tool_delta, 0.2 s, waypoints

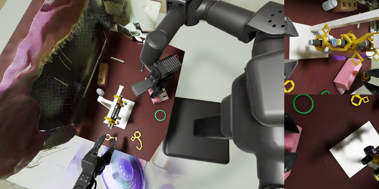R 35 700 204, -18 98 -8, -55 -3 84, 36. L -156 717 -26, 26 61 75, 94 1 -33, 43. Camera 859, 0 97 26, 100 0 0

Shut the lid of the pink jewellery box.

R462519512499491524503 L500500501500500501501
